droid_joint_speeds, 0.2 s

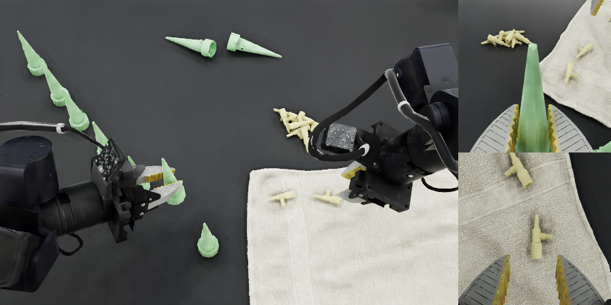R joints 8 89 48 -39 -23 -63, 273 -164 84, 13 40 -91, 95 -32 -1, 27. L joints -7 96 16 49 52 19, 280 81 106, 39 -86 -31, -89 -44 9, 17. Camera -15 1 716, 48 0 -88, -4 -100 -2

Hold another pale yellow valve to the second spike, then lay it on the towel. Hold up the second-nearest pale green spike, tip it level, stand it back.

[0.00, 0.00, 0.00, 0.00, 0.00, 0.00, 0.69, -0.01, 0.83, -0.15, 1.23, -0.07, 0.06, 1.00]
